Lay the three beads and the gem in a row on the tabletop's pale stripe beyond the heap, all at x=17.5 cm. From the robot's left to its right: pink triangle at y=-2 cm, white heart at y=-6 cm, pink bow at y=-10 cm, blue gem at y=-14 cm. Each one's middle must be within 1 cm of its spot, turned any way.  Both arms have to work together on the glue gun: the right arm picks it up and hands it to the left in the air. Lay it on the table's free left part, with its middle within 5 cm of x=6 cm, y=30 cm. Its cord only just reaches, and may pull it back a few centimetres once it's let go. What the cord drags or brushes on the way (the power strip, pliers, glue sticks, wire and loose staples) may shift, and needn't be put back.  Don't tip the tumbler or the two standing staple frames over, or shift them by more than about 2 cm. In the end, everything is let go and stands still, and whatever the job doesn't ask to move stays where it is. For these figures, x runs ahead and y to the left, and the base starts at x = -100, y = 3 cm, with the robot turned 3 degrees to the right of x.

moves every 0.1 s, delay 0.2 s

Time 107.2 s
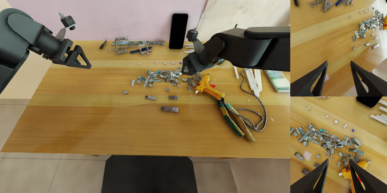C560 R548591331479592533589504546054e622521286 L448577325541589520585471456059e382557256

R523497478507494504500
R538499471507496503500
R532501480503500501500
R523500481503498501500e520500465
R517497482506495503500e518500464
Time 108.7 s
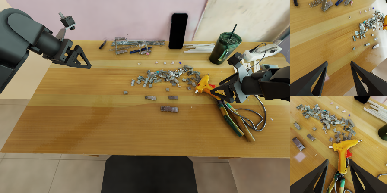C560 R569593312462581546578501563054e644519252 L448577325541589520585471456059e382557256

R514504498500503498500
R512502499500503498500
R509499500
R509500499
R509500499
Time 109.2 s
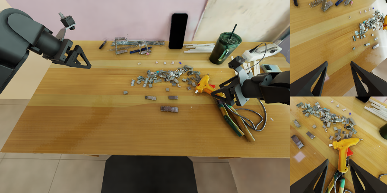C560 R570594310462580546577500564054e645519250 L448577325541589520585471456059e382557256

R509500499
R507500500
R504500500
R502500500
R502500501
hold
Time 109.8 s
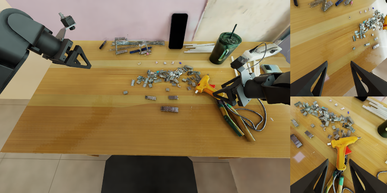C560 R572594310463580547578500563054e645519250 L448577325541589520585471456059e382557256

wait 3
R500514504500503500500
R499526508500506500500
R495525503498502500500
R487513501498498501500
R492505503
R493504501500498501460
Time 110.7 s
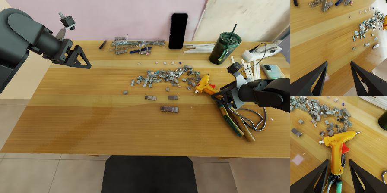C560 R574602312467581549582499557054e644522252 L448577325541589520585471456059e382557256

R491502500500498501460
R491501500500498501460
R491501500500498501473
R491501500500498501473
R491501500500498501473
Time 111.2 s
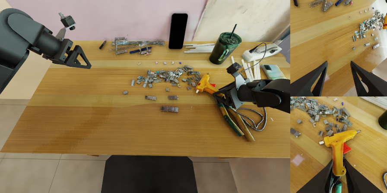C560 R574603312467581549583499556029e644522253 L448577325541589520585471456059e382557256

R490478498
R490455495
R491459498502499502490
R497472504505500502490
R502491502
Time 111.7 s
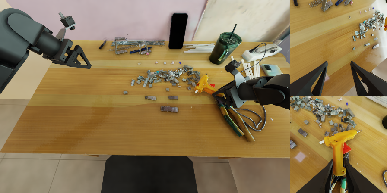C560 R571597310467583546581501558029e644521253 L448577325541589520585471456059e382557256

R504493502
R504493503
R504493503
R503493503
R501494503
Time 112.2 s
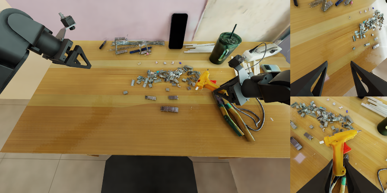C560 R571594310466582547581500558029e644519251 L448577325541589520585471456059e382557256

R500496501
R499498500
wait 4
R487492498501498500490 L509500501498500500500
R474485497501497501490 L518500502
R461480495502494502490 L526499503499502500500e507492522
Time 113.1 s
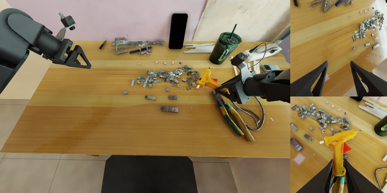C560 R571592311467581548582499557029e645519251 L448577325540589519585471457059e383556257

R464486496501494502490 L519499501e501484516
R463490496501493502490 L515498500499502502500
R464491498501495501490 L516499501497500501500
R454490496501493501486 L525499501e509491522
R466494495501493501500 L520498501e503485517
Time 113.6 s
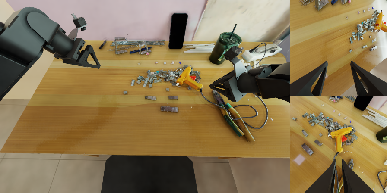C560 R560585310465580549581499559008e642520257 L456578326540590515586469459059e385554263

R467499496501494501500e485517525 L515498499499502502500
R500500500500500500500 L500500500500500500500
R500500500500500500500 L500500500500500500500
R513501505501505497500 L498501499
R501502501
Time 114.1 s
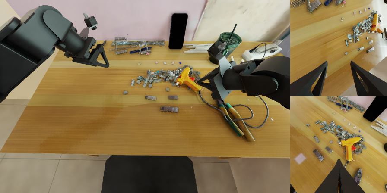C560 R549581310461578549577498564000e637524267 L463578327540590514585469458059e387551269

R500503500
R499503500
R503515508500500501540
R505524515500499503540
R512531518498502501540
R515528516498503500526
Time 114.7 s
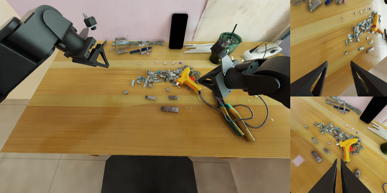C560 R549582312459575552577497564019e638524266 L463578327540590514586468459059e387551269

R511521509498502500513
R510520505498502499505
R507519503
R507520502
R505519501498501499500
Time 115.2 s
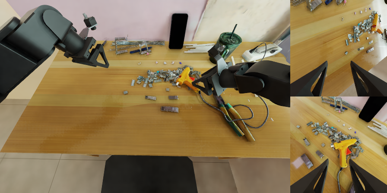C560 R551588318458574553577499564054e638526266 L463578327540591514586468459059e387551269

R503518500
R503518499
R503518499
R502517499
R500514498
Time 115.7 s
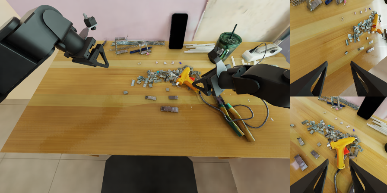C560 R554593320458573554578499562054e638528265 L463578327540591514586468459059e387551269

R499511498e499508501
R497510497e499508501
R498508498
R498505500
R498506500
